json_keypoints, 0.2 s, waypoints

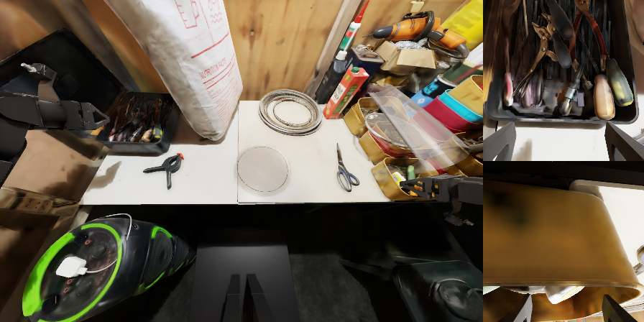R 381 -578 75, 51 17 -84, -16 98 10, 52. L 544 458 219, 67 0 -74, 1 -100 0, 67. Base. Camera 220 26 512, 51 -3 -86, -2 -100 2
{"right": {"points": [319.8, -598.6, 176.6, 386.5, -613.6, 71.6, 375.0, -543.0, 78.8]}, "left": {"points": [463.4, 457.2, 308.2, 543.8, 414.1, 218.8, 543.4, 501.3, 218.9]}, "base": [0.0, 0.0, 0.000]}

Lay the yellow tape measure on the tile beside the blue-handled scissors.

{"right": {"points": [323.1, -598.5, 175.0, 390.3, -613.9, 70.3, 378.7, -542.8, 77.4]}, "left": {"points": [463.4, 457.1, 308.4, 543.8, 413.9, 219.0, 543.4, 501.5, 219.2]}}
